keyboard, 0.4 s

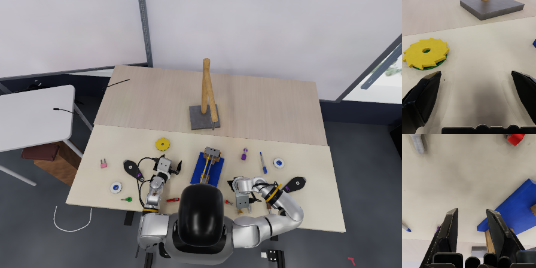R 170 984 305, -5 94 35, -99 -2 -11, 33. L -113 1018 429, 31 33 89, 94 3 -33, 82. Camera 1041, 2 87 49, 100 -2 0

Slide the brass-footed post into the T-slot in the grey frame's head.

R> d4 r1 s27 k1 q1 l1
